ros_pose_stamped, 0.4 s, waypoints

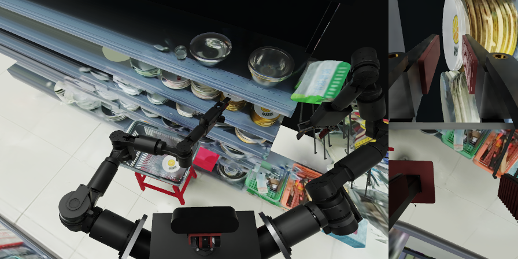R 322 -464 148, -2 1 -100, 1 -100 -1, 86. L 542 -138 123, 79 -57 -25, -21 14 -97, 24. Camera -95 13 962, 50 1 -86, -2 -100 -3
right_pose: {position: {x: 0.3216, y: -0.4638, z: 0.1477}, orientation: {x: -1.000, y: -0.007, z: 0.009, w: 0.006}}
right_gripper: {position: 0.0856}
left_pose: {position: {x: 0.5421, y: -0.1377, z: 0.1225}, orientation: {x: -0.362, y: 0.703, z: -0.546, w: 0.278}}
left_gripper: {position: 0.0235}

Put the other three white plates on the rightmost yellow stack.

right_pose: {position: {x: 0.3215, y: -0.4639, z: 0.1477}, orientation: {x: -1.000, y: -0.007, z: 0.009, w: 0.006}}
left_pose: {position: {x: 0.5506, y: -0.1325, z: 0.1239}, orientation: {x: -0.321, y: 0.713, z: -0.550, w: 0.293}}
left_gripper: {position: 0.0260}
